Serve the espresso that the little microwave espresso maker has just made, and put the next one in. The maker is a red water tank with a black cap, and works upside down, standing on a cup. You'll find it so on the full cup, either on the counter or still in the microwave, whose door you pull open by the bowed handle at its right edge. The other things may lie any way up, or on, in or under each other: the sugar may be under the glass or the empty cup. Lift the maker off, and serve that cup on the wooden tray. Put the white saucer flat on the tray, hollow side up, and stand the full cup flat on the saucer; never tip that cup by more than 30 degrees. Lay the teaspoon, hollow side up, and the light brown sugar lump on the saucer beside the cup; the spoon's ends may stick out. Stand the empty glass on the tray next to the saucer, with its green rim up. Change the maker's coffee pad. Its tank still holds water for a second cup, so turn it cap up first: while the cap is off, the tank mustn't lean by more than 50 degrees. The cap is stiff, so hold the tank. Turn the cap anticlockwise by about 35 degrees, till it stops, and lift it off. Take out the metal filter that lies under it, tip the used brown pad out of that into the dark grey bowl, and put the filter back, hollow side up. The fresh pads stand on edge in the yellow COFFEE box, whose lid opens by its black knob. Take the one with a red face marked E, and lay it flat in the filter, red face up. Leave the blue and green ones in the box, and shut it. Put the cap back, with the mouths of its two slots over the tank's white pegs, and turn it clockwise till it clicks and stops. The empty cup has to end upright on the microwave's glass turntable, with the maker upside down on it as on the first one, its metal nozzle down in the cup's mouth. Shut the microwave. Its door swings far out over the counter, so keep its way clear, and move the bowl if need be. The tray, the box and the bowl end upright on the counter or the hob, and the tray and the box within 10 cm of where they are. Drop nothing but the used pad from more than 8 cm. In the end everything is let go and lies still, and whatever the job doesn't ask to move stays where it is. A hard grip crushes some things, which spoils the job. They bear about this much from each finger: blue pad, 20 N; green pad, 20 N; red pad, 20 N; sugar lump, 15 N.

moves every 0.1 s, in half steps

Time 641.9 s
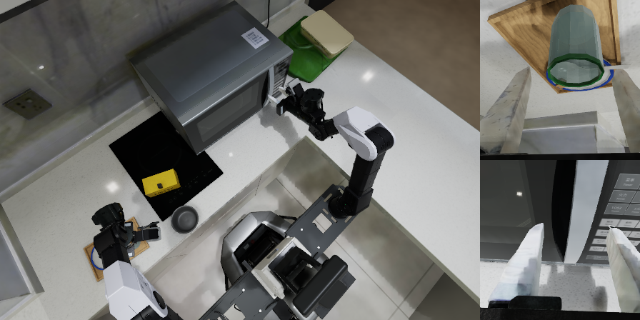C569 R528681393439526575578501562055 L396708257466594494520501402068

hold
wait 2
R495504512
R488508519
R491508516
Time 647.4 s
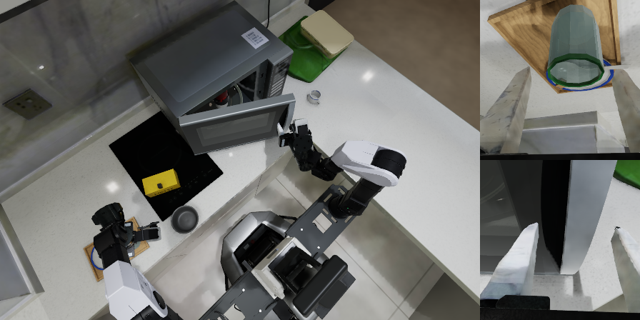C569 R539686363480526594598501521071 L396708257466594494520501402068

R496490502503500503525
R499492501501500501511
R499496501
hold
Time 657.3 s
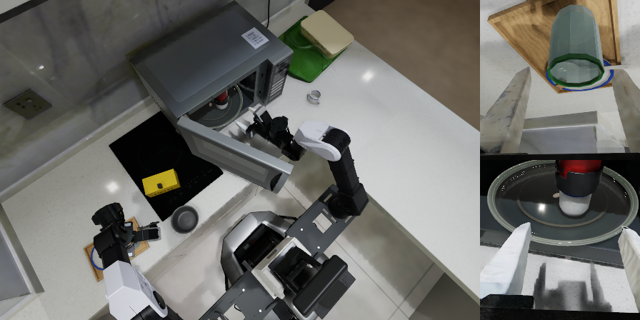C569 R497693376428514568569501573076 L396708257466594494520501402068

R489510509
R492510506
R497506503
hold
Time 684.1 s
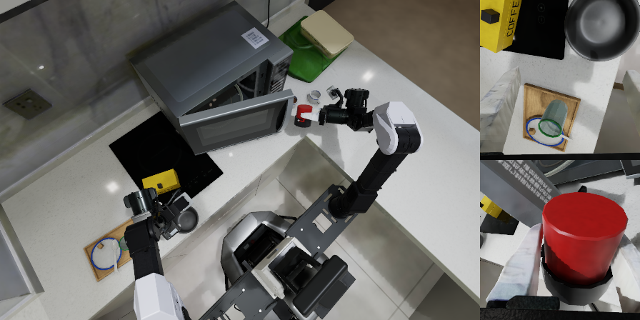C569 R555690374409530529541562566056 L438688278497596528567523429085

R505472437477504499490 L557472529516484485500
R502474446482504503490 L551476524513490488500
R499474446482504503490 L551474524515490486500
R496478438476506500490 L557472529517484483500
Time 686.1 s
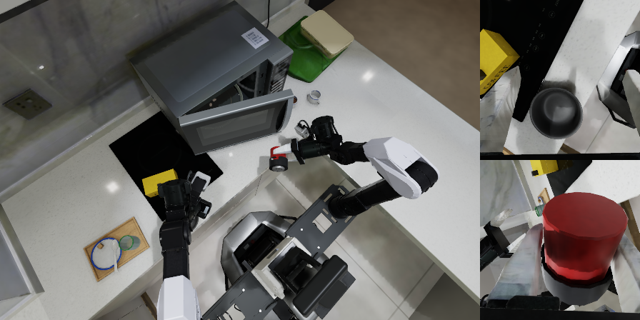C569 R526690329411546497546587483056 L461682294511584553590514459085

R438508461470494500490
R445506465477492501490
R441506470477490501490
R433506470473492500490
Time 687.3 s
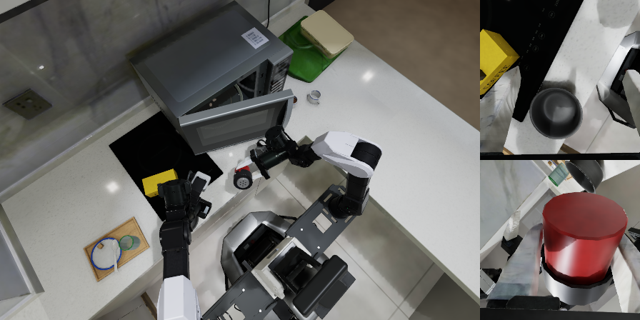C569 R494696313415538463553564444056 L461682294511584553590514459085

R433508476470490498490
R441506480479490500490
R440508477477490499490
R435506474470490498490
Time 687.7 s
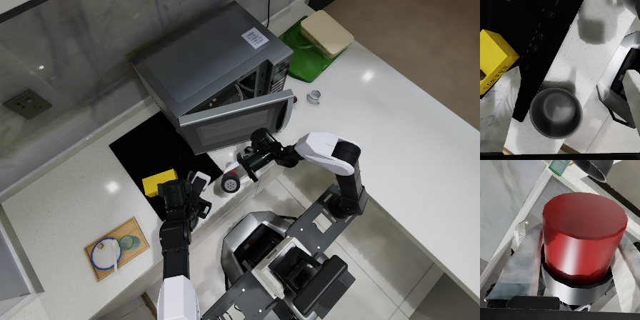C569 R483697309418533453557550435056 L461682294511584553590514459085

R442504478479490500490
R443510479480490498490
R442508478476490497490
R442506478479490500490
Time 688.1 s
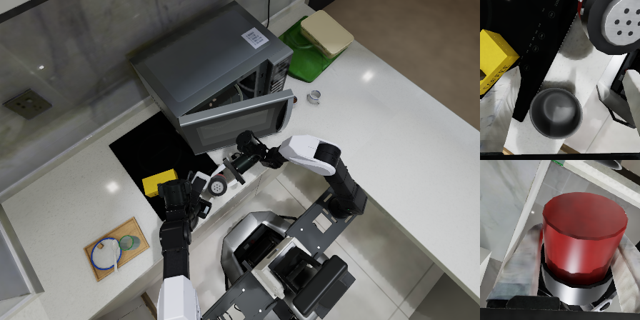C569 R472698306421526444562537431056 L461682294511584553590514459085

R465506485487494502490
R472504489490494502490
R471498490489494501490
R470496489490494502490
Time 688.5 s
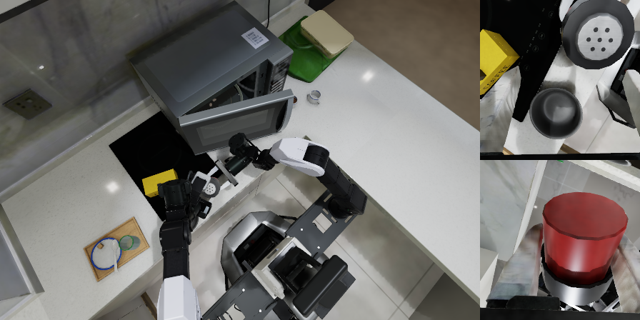C569 R466700304423523440564530429056 L461682294511584553590514459085

R475496489492494503490
R481496491495494503490
R483494493495496503490
R483494493495496503490
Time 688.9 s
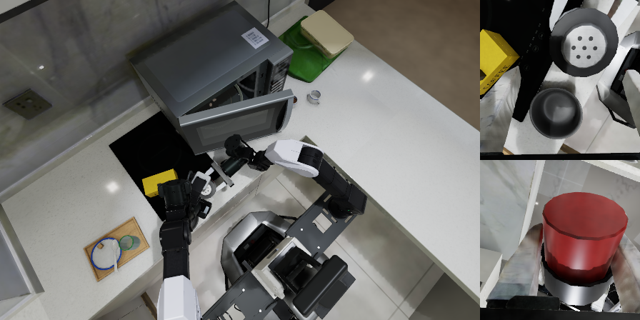C569 R463700302424520438565526429056 L461682294511584553590514459085

R483492493495494503490
R484492494495494503490
R488492495
R496492496
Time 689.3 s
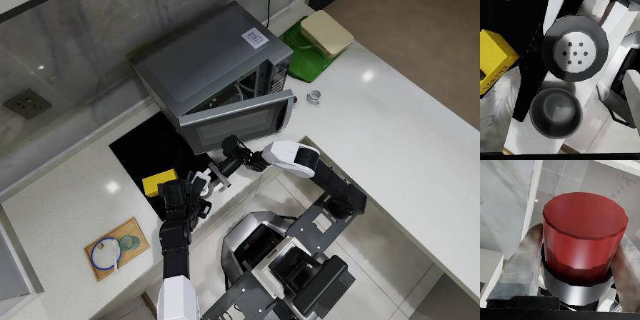C569 R461701302425518436567523429056 L461682294511584553590514459085

R498490496
R497488497
R499488499
R499488499
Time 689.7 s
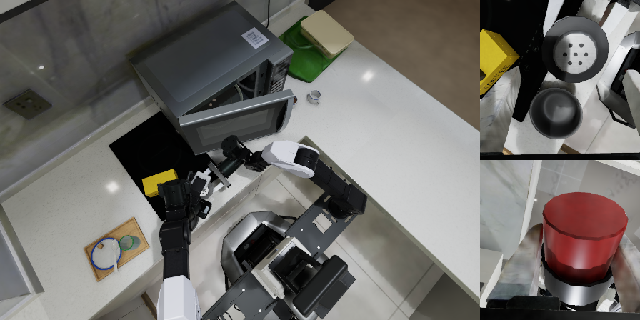C569 R461701302426518436567523429056 L461682294511584553590514459085

R499490499
R499492499
R499494499
R500496500
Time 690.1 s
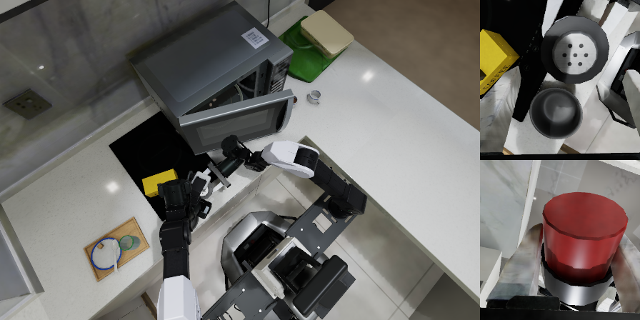C569 R460700301426517435567524430056 L461682294511584553590514459085

hold
hold
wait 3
L502512510500498500500
L505526518500496500500
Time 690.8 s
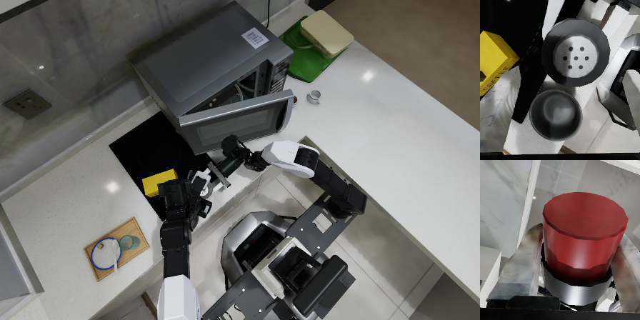C569 R460700301426517435567525430056 L462683295511584554591514460086

L504524514
L502526510
L499522513
L501522514
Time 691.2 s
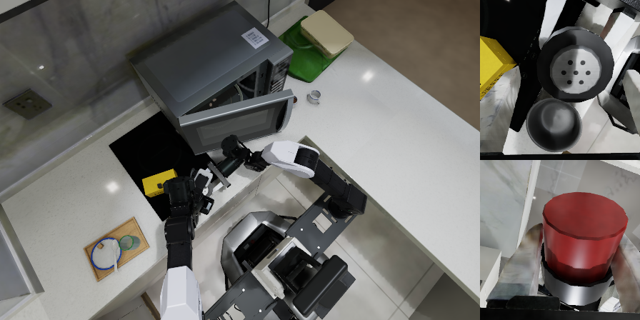C569 R460700301426517435567525430056 L462687298511584554591514461086

L501524511499498501500
L501518508
L501516508
L501514508
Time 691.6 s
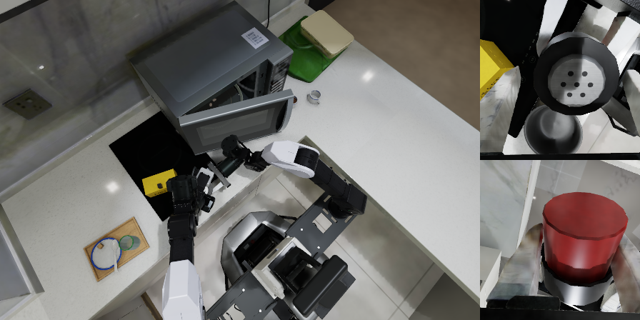C569 R460700301426517435567525430056 L463690300510584554591514461086

L501516508497498500500
L500514506
L499508504500498500460
L497500503501498501460
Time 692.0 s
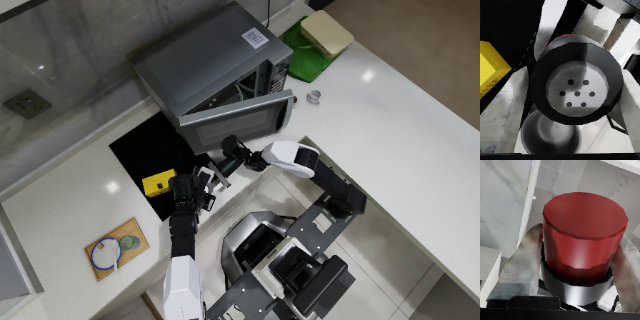C569 R461700301426517435567525430056 L463692301509584553592514462069

L499500501501500501460
L500500500500500500460
L500500500500500500460
L501500501500500500460
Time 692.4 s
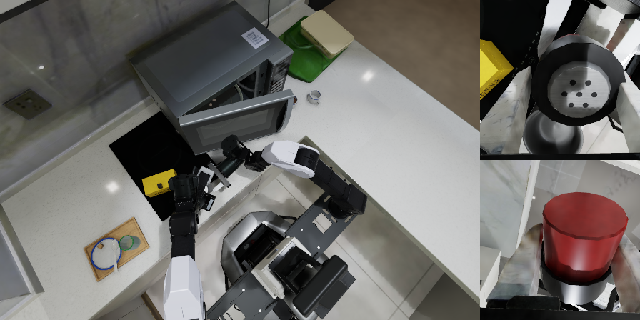C569 R461700301426517435567525430056 L462692301509584553592514462066

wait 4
L500500500500494497490
L500500500500488497490
L500500500500480494490
L501500499501474490490
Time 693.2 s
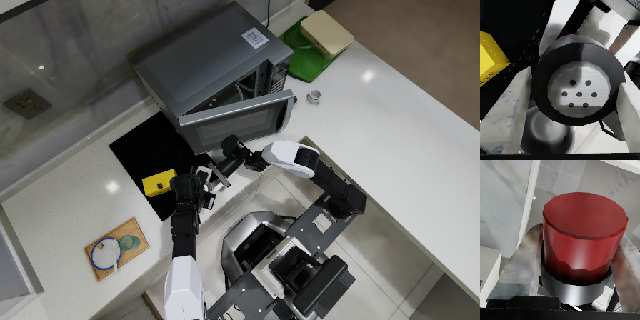C569 R461700301426517435567524430056 L462692301506584554596510474066

L501500499501472490490
L501500499501470490490
L500500497501470490490
L500500497499470492490
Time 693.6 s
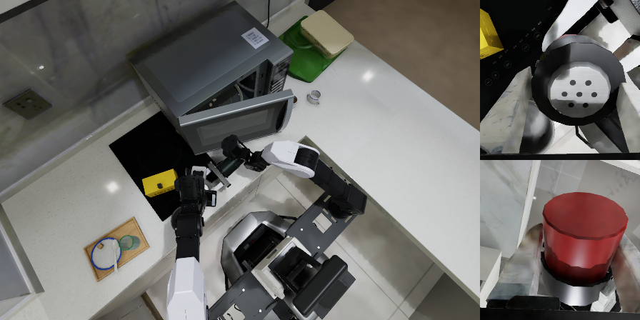C569 R461700301426517435567524430056 L462692301500583555600502496066

L500500497499470492490
L500500500501470490490
L500500500500484494490
hold
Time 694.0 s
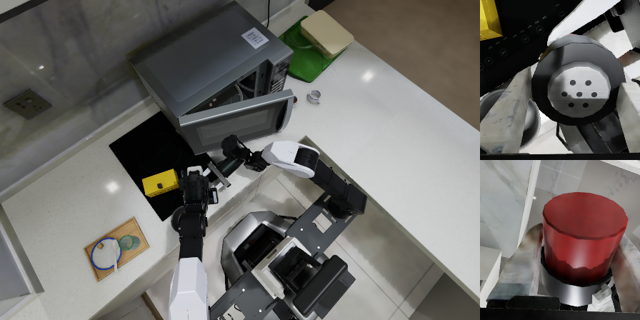C569 R461700301426517435567524430056 L462692301496583555599497512066

hold
hold
L499498499500496500490
L499500499501492499490
L501500499500492497490
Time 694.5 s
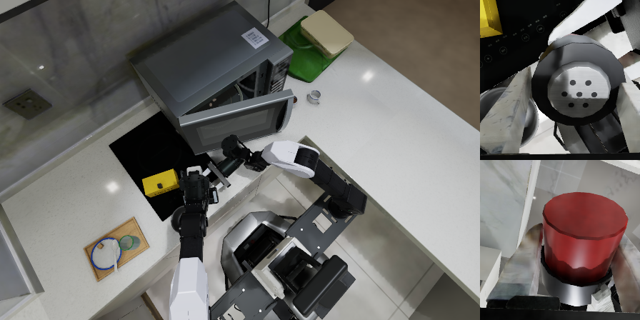C569 R461700301426517435567524430056 L462692301495583555599496515066

L501500499500492497490
L500500500500490497490
L499502499500490497490
L499502499500490497490
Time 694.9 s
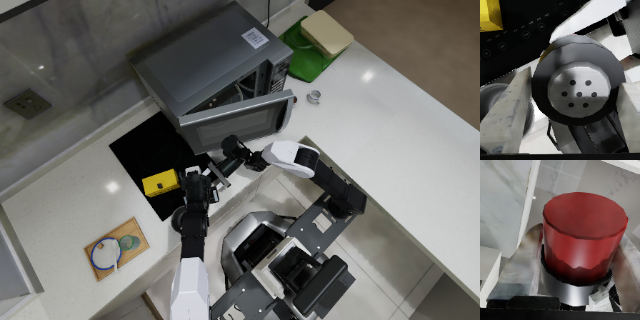C569 R461700301426517435567524430056 L462692301493583555597494522066

L499500499500490497490
L500500500500490497490
L500500500501490496490
L500500500500500500490
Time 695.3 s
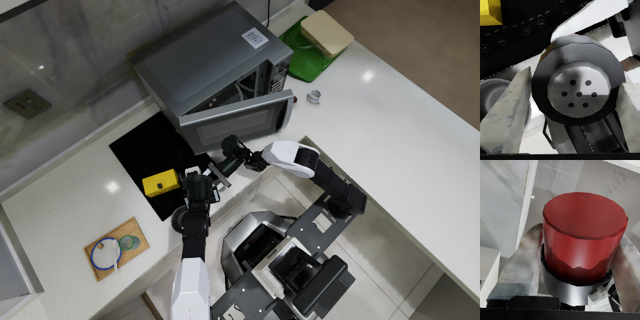C569 R461700301427517434568524431056 L463692301492584554597494525066

R497500503
hold
hold
hold
L500496500501502499490
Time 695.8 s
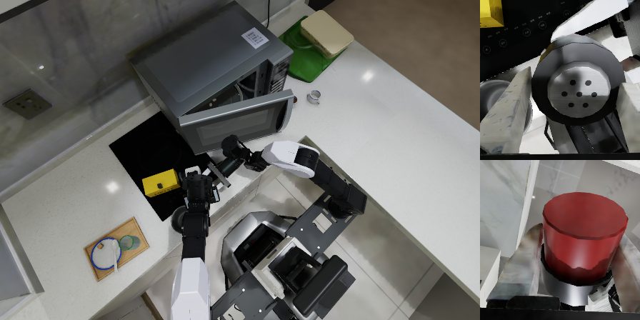C569 R461699301426517435567524430056 L462692301491584554597494524066

L499490499501504499490
L500478494
L501466493
L501470499
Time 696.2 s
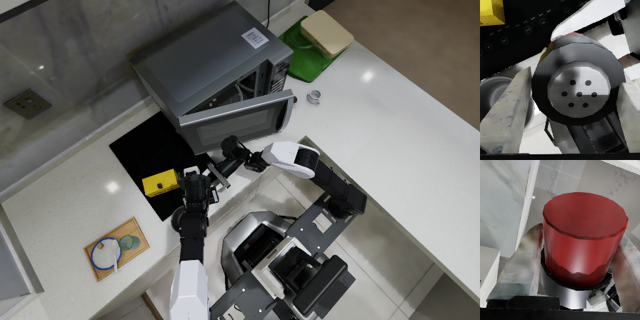C569 R460699301426517435567525430056 L462690300492584553597494524066

L501480501
L500492503
L500492503
L501492501
L499494501
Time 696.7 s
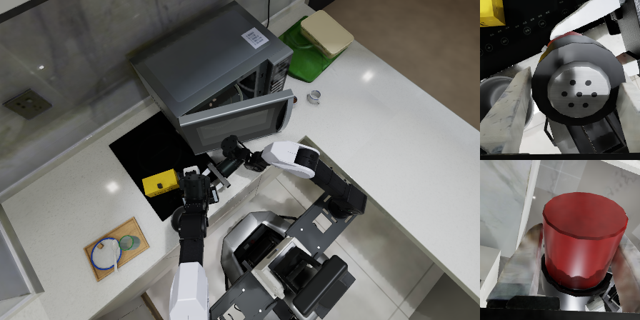C569 R460699301426517435567525430056 L462689300493584554597493523066

L499496501
hold
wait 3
L499480492
L499460486
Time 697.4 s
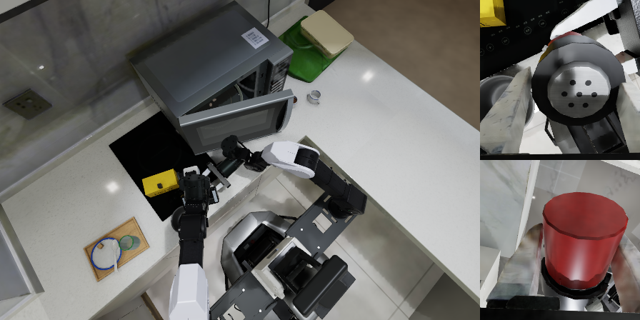C569 R460699301426517435567525430056 L463687299493584553597494523066

L496444480501496499490
L493442478501490499490
L469474465496478496490
L449502458491470495490
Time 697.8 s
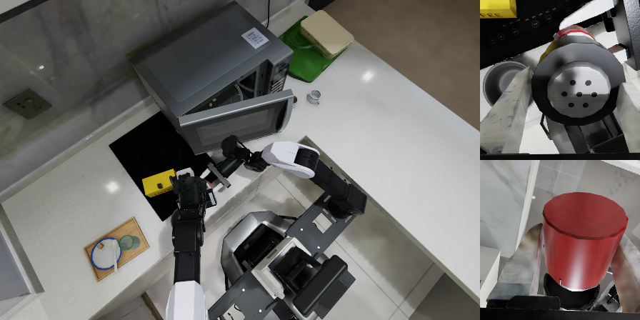C569 R460699301426517435567525430056 L460678294490585552595491531066

L455514466493476496490
L457524467491480498490
L451532465490478496490
L442538460490474496490
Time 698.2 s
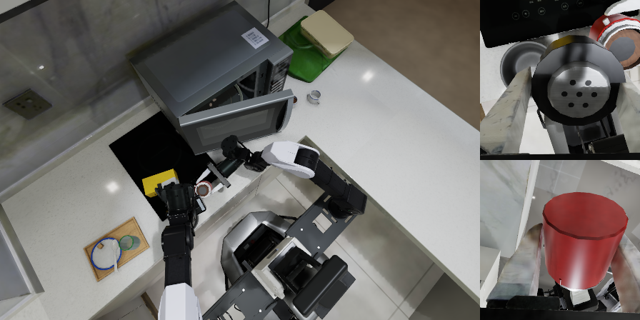C569 R460699301426517435567525430056 L451683287485588545588491546066

L442542460490474496490
L445542459490476496490
L445544459490476496490
L463530473491484498490
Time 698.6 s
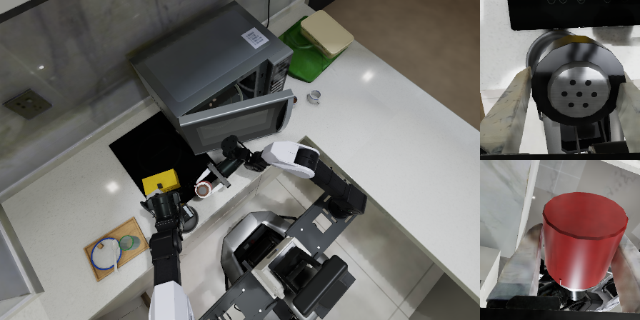C569 R460699301426517435567525430056 L441690280481591537580492559066

L463532473491486498490
L456540469493482496490
L445552459488476495490
L464538471490484496490
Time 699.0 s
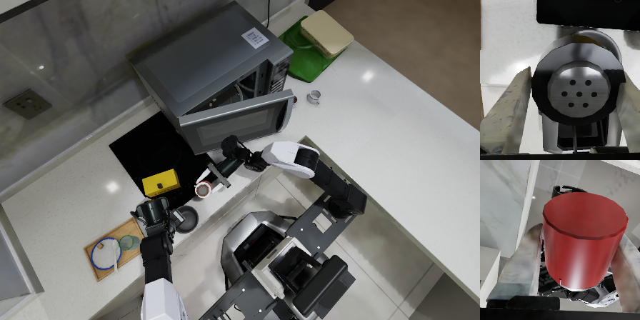C569 R460699301426517435567525430056 L433697274479593531573493568066

L467538474491484498490
L460544470493480496490
L451554462490476496490
L467542471491484498490
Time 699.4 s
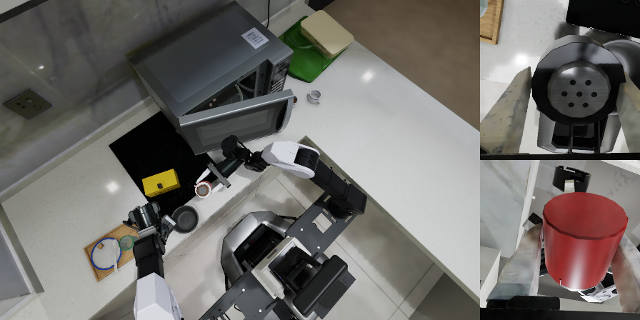C569 R460699301426517435567525430056 L426704269478594524564495577066

L475546477491484495490
L470554476491478495490
L467562474490476496490
L480548477490484496490
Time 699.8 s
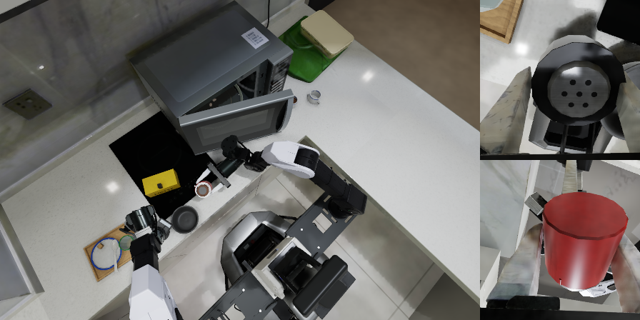C569 R460699301426517435567525430056 L421713265478596517554497584066

L492540488494492498490
L495538493496492499490
L497538492496492499490
L499536492494494498490
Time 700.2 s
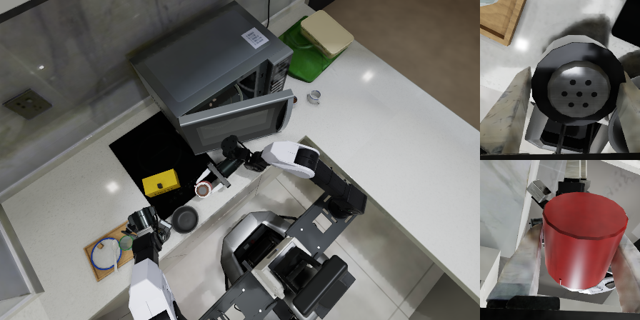C569 R460699301426517435567525430056 L420719264478596515550498587066

L500528494496496499490
L498524496
L500522494499496499490
L500522494497494497490
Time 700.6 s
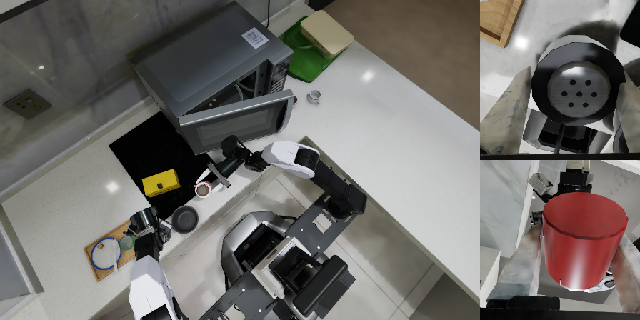C569 R460699301426517435567525430056 L420723264478597514548498588066

L501520496496496499490
L501520496
L500512497497498500519
L501508496499498499518
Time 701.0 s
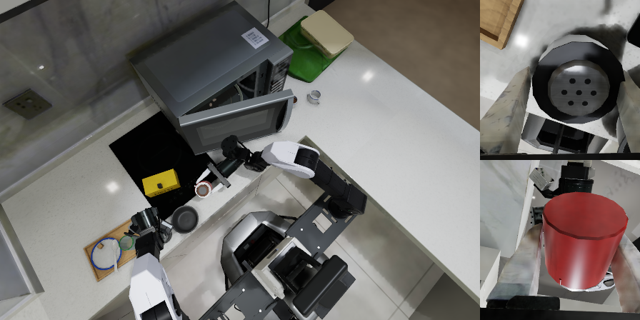C569 R460699301426517435567525430056 L420725264478597513547499589075

L500506497499498499515
L501506496
L501506496
L501506496
L500504497
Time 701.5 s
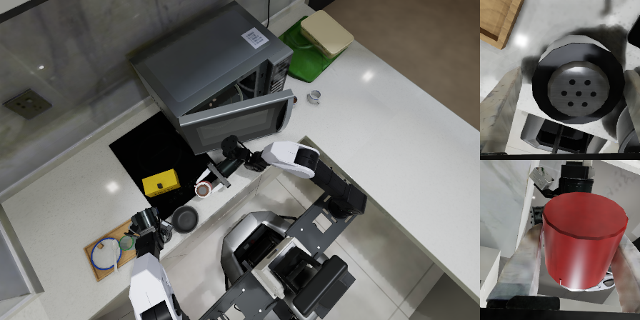C569 R460699301426517435567525430056 L420725264478597513546499589083

L501504499
hold
hold
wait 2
L503476497
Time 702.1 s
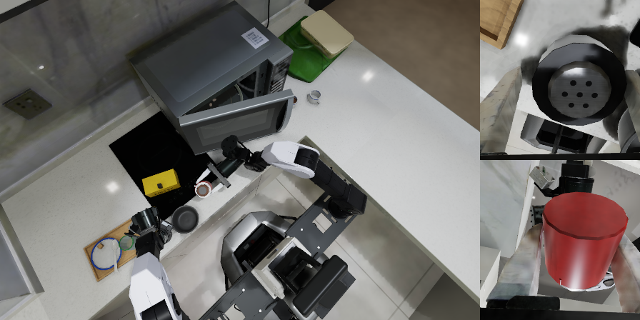C569 R460699301426517435567525430056 L420725263479597511546500589083

L508450494
L516428503510504509500
L519420512519510517500
L539432516524514521500
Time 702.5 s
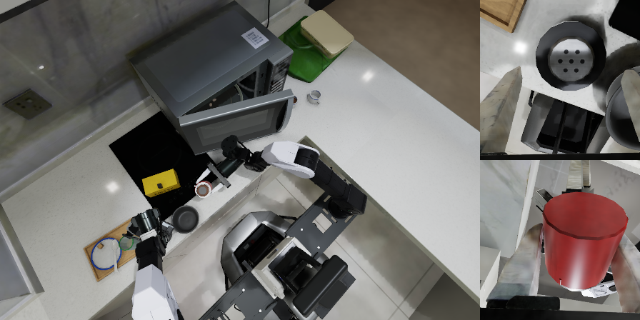C569 R460699301426517435567525430056 L423713264473594519549497587083

L551446518527514524500
L561454522527516524495
L565458523525516523495
L546472517518510513500
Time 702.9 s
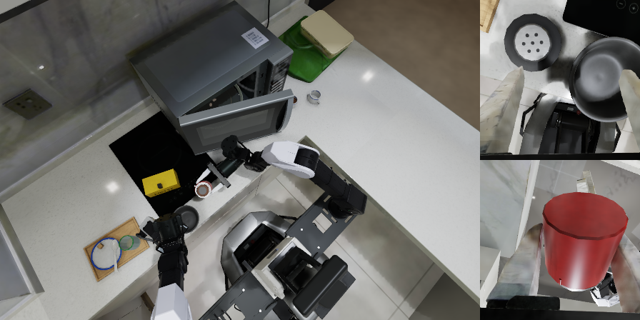C569 R460699301426517435567525430056 L434705268462584538558490581079

L546476517518512513500
L552470522522512520500
L551474518518512513500
L552474519518512513489
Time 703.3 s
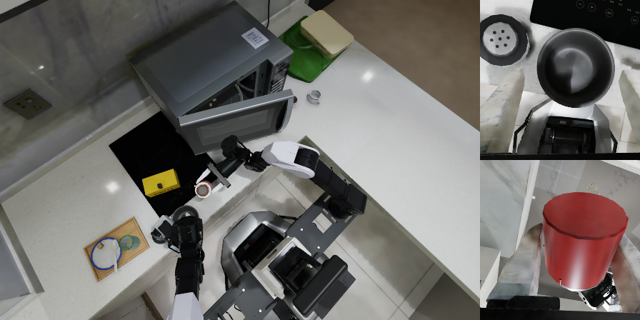C569 R460699301426517435567525430056 L442700272456574550564487576077

L554470524522512517489
L552476519518512513494
L549476520519512514500
L555470525524512518500
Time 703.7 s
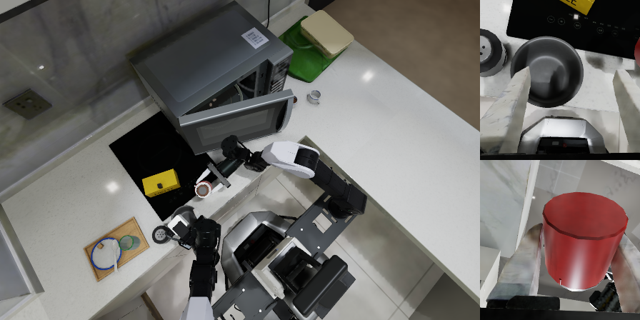C569 R460699301426517435567525430056 L451695277452561563570484569069

L549478520518512513500
L551478521518512513500
L550474525522510517500
L545482521516512512500
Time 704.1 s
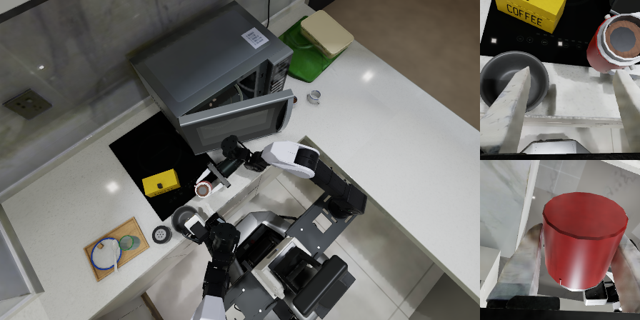C569 R460699301426517435567525430056 L461689282452546575577482561069

L535490518513510512500
L528488520515508513500
L530492521513508512500
L522496514510504509500
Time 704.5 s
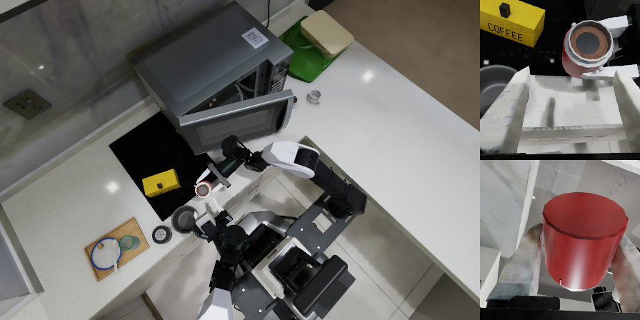C569 R460699301426517435567525430056 L466687286452534581581482556069

L512498513509504508500
L505500515507504507500
L501502514506502505500
L498502514506502505500
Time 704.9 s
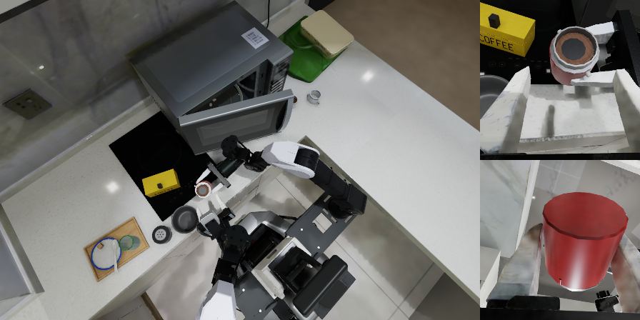C569 R460699301426517435567525430056 L468687289453527584584483552069

L498500514506502505500
L498502514506502505500
L498502509
L497504500
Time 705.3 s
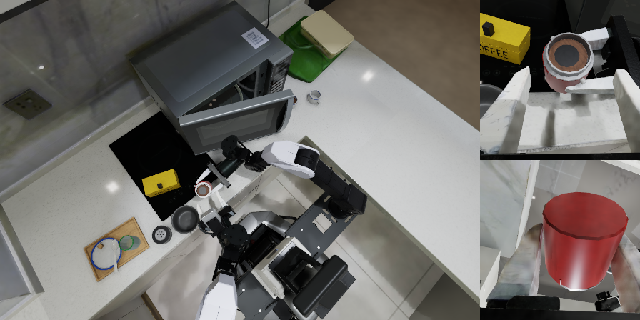C569 R460699301426517435567525430056 L468687291453523585585483551069

hold
hold
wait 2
L491502510
L483504522499498501500
